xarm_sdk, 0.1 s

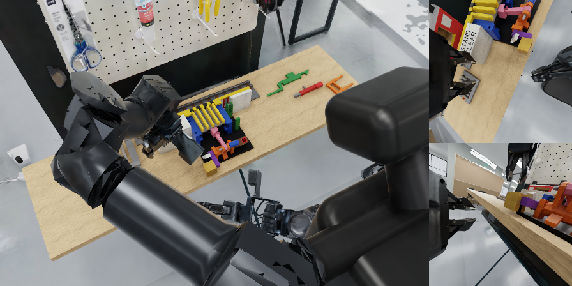R 356 158 62, 66 71 -26, 9 -41 -91, 22. L 518 218 203, 23 10 -97, -41 91 0, 43. Camera -75 335 1080, 50 -26 -83, -45 -89 0
right.set_servo_cartesian([356.2, 157.6, 62.0, -106.1, -19.4, -37.4])
right.set_gripper_position(173)
left.set_servo_cartesian([517.7, 217.5, 203.2, -179.9, 14.9, -155.9])
left.set_gripper_position(340)

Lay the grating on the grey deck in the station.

right.set_servo_cartesian([356.2, 157.7, 62.1, -106.1, -19.4, -37.5])
right.set_gripper_position(175)
left.set_servo_cartesian([530.3, 238.9, 193.0, -179.9, 14.8, -164.4])
left.set_gripper_position(350)
